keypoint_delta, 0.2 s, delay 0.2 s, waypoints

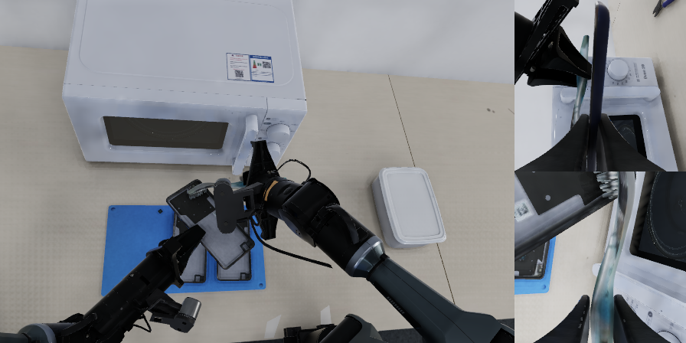R 120 659 295, -21 84 50, -21 -54 82, 15. L 36 658 195, 63 15 76, -11 99 -11, 6. Camera 867, 19 88 43, 98 -21 0

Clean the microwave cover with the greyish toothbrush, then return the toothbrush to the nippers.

R518502481492491509496508483 L500499500501495501499507500
